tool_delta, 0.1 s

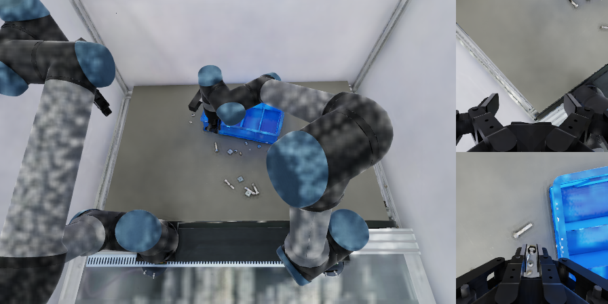R -76 839 571, 0 100 0, 43 0 90, 12. L -396 552 465, 2 100 1, 77 -1 -64, 85. Camera 967, -3 88 48, 100 4 0

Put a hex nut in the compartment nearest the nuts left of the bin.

R523546461500500480488 L500500500
